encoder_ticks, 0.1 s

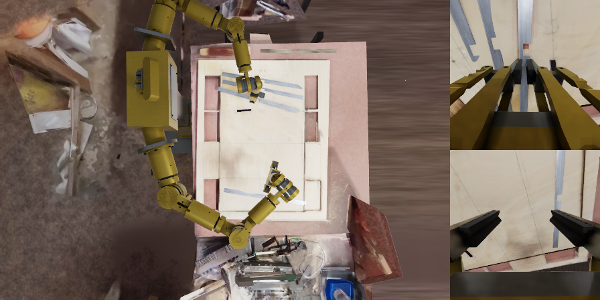R joints 5 46 1 -72 91 96 63, 473 -384 144, 0 1 -100, -32 -95 -1, 90. L joints 5 101 5 -52 -88 85 -62, 408 43 43, 1 0 -100, -29 -96 0, 8. Camera 278 -312 2025, -2 4 -100, 100 -2 -2
2108,2577,2062,1233,3086,3143,2760,90,2104,3194,2107,1451,1047,3010,1343,8

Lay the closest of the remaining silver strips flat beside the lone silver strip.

2108,2577,2062,1233,3086,3143,2760,91,2093,3196,2101,1432,1043,3019,1363,3
